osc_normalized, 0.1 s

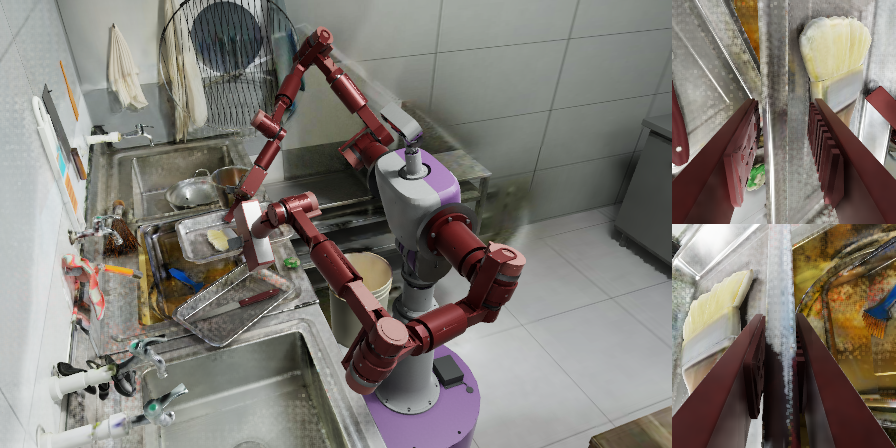R 559 -181 159, 67 45 -58, 5 -82 -57, 11. L 553 -10 168, 20 -66 -72, 5 -73 68, 25. Base. Camera 677 1072 970, -28 -78 -56, -94 34 0

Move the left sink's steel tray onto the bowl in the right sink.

[0.002, -0.001, 0.002, 0.000, 0.000, 0.000, 1.00, 0.000, -0.001, 0.002, 0.000, 0.000, 0.000, 0.03, 0.000, 0.000, 0.000]
